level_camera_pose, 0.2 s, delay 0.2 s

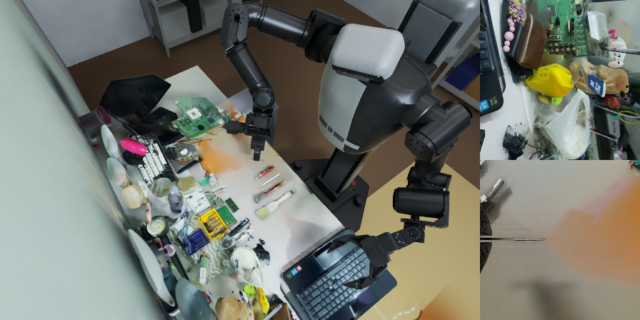R 72 1019 638, 0 100 -1, 17 1 98, 6. L 285 891 152, -77 58 -26, -32 0 95, 92. Camera 1085, 0 85 53, 100 0 0
R518755409500600499517501598006 L571723288423558474468500595092

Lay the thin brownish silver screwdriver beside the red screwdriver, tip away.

R519755410499600499486501599000
